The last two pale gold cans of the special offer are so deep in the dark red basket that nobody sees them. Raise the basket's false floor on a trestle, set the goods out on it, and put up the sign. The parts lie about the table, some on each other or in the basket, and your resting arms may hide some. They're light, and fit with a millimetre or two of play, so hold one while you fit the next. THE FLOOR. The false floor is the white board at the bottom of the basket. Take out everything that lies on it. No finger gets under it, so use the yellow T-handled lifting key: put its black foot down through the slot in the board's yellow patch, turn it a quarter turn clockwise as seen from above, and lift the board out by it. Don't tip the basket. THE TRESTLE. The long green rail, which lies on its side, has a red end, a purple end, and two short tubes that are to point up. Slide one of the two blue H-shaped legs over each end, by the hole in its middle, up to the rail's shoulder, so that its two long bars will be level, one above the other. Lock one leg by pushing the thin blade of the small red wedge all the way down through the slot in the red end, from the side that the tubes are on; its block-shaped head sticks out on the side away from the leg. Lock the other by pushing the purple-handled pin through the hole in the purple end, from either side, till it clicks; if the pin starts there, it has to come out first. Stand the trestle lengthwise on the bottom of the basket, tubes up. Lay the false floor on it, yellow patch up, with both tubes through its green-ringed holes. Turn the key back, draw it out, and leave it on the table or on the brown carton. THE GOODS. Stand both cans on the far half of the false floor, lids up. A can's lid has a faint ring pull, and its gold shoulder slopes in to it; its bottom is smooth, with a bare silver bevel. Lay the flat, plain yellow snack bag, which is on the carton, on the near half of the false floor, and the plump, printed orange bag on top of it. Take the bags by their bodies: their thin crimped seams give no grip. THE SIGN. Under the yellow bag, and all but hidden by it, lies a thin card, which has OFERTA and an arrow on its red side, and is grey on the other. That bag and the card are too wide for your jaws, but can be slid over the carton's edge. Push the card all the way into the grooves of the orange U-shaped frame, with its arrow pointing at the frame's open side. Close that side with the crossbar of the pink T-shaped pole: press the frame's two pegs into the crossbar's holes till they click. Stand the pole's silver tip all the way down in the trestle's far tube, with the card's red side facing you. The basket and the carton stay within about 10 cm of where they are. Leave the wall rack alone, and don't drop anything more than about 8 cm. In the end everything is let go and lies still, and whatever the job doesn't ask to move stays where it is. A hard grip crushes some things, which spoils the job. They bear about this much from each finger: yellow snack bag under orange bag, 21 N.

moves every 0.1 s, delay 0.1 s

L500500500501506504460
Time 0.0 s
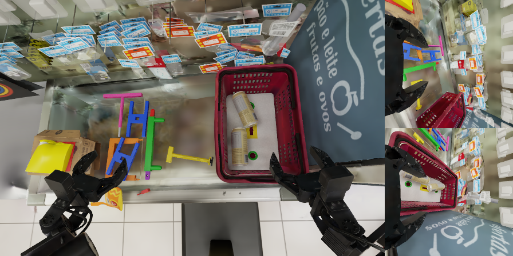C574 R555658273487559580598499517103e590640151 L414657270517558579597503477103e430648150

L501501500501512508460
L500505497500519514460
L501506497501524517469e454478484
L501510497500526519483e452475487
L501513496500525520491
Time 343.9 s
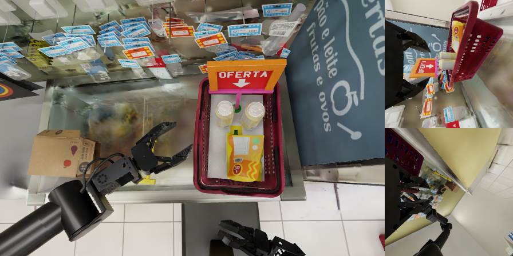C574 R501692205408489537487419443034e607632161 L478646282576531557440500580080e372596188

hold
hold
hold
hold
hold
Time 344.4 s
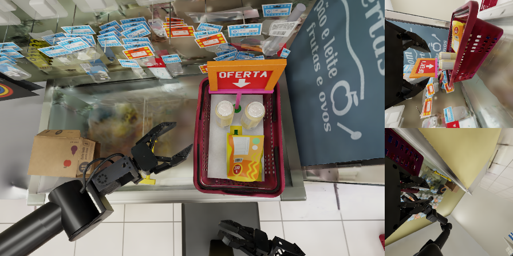C574 R501692205408489537487419443034e607632161 L478646282576531557440500580080e372596188

done
